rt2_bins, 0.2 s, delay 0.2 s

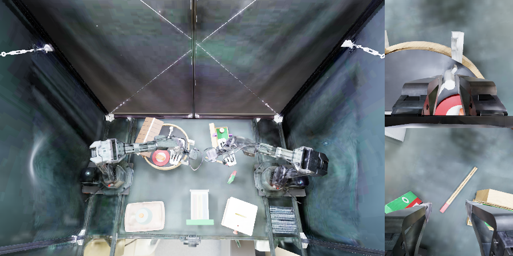R 87 -153 183, -7 19 -98, 94 34 0, 45. L 111 93 123, -1 0 -100, -97 25 1, 18. Camera -221 -1 1245, 42 1 -91, 1 -100 0

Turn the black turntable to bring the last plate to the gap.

0 128 128 128 128 128 128 71 146 122 128 128 128 158 186
